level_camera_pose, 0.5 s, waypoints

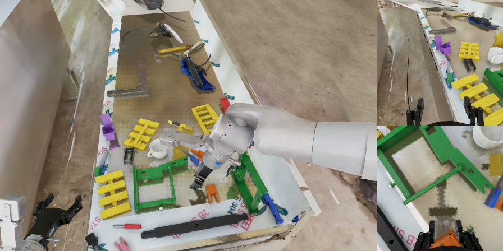R 23 636 370, -29 95 11, 36 0 93, 35. L -334 603 290, 5 30 95, 100 0 -6, 70. Camera 694, 0 73 68, 100 0 0
R506659342471595511536500593035 L416651322505530595600500494070

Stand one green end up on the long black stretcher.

R504658313466594495483499598036
